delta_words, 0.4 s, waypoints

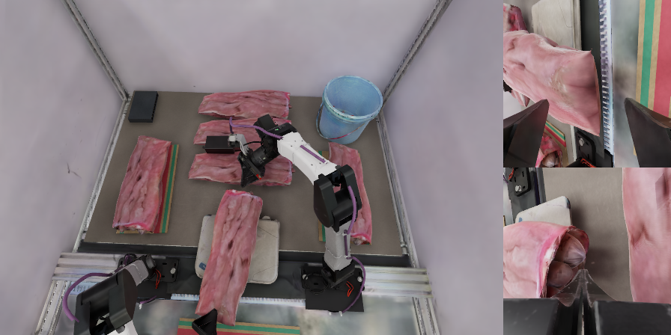R -32 836 385, -75 60 -28, 15 57 81, 0. L -103 862 -35, 63 52 59, -7 78 -62, 85. Camera 968, 0 88 47, 100 0 0

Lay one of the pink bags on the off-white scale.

R right 2 near 1 tipaway 1 open 1 L left 1 down 2 tipnear 1 open 1
